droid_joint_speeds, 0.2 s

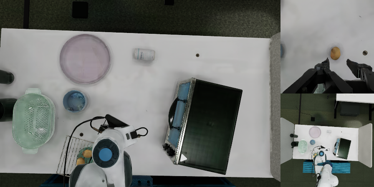R joints 8 5 10 -160 7 165 39, 360 116 86, 0 1 -100, -45 -89 -1, 47. Camera 504 28 935, 4 -2 -100, 2 -100 3

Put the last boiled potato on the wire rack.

[0.04, 0.10, -0.07, 0.05, -0.09, 0.04, 0.10, 0.43]
